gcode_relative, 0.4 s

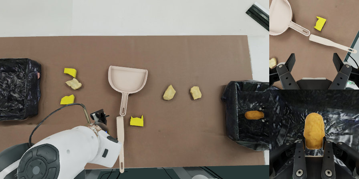R 435 -670 80, -5 46 -89, 100 7 -2, 37. L 405 92 285, 7 -19 -98, -94 -34 0, 87. Camera 465 15 866, 15 -3 -99, -2 -100 3

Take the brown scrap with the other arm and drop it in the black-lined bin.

T1 G91 G1 X-0.1 Y-0.3 Z-11.8 A0.0 B0.0 C0.0 S0.0
T2 G91 G1 X0.0 Y0.0 Z0.0 A0.0 B0.0 C0.0 S87.6
